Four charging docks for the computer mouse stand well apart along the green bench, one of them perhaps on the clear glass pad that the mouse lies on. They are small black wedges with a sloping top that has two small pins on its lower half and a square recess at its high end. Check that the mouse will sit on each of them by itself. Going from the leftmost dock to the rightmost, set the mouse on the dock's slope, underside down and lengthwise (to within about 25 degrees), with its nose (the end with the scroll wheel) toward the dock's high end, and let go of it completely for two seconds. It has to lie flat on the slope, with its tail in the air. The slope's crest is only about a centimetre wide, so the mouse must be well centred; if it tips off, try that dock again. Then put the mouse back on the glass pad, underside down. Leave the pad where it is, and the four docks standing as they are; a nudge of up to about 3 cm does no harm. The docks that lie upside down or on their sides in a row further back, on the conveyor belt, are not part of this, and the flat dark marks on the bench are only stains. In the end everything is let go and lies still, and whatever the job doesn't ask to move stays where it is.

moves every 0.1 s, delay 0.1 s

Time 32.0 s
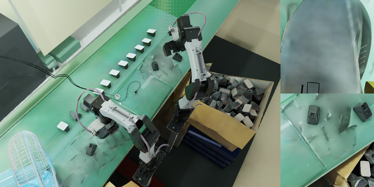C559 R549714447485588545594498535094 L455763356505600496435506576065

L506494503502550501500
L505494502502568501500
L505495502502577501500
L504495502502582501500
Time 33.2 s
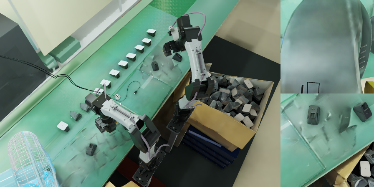C559 R549714447485588545594498535094 L460763357500600496580502560065

L503494502502504502500
L503495502501502501500
L502498502
hold
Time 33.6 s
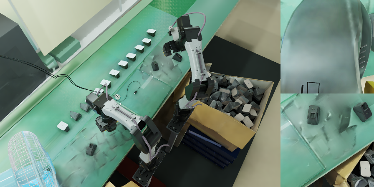C559 R549714447485588545594498535094 L461762357498600497582503557065

hold
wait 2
L507502504
L515505508501499501500
L526509512
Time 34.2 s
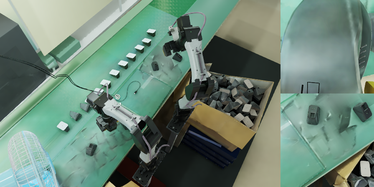C559 R549714447485588545594498535094 L464762358499600497583503555065

L531511515502496502500
L532513516502495503500
L532514515502494503500
L520510509501493502500
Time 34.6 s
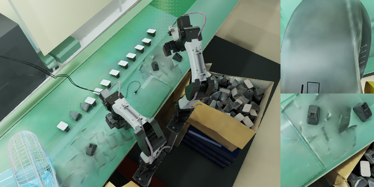C559 R549714447485588545594498535094 L475766364497600499584503554065

L515512506500493502500
L512514506501493502500
L513515506500495502500
L508514503500495501500
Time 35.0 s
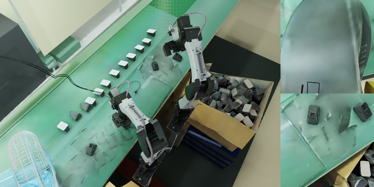C559 R549714447485588545594498535094 L481771366496600499583504556065

L503513502500495501500
L501513500500496501500
L501512500500497501500
L500510499
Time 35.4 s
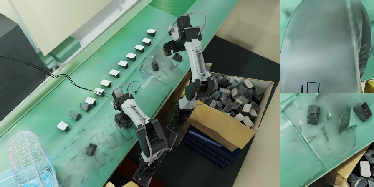C559 R549714447485588545594498535094 L483774367496600500582503558065

L499509499
L499510499
L498511499
L499510499
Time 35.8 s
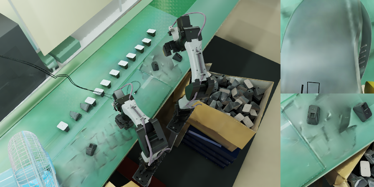C559 R549714447485588545594498535094 L483776367495600501581503558065

L499508499
L499506499
L498505499
L498505500
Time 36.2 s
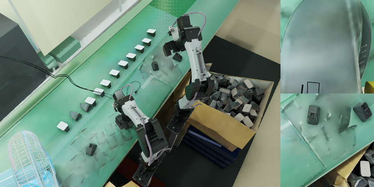C559 R549714447485588545594498535094 L483777367495600501581503558065

L498505500
L499505499
L499504498
L500503499
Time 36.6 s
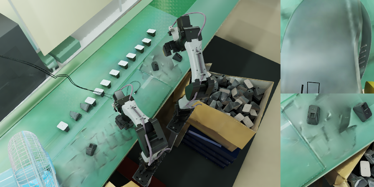C559 R549714447485588545594498535094 L482777367495600501581504559065

hold
hold
hold
hold
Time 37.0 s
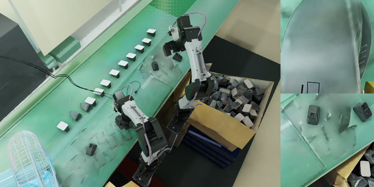C559 R549714447485588545594498535094 L482778367495600500580504560065

L500500500500500500529
L500500500500500500529
L500500500500500500517
hold
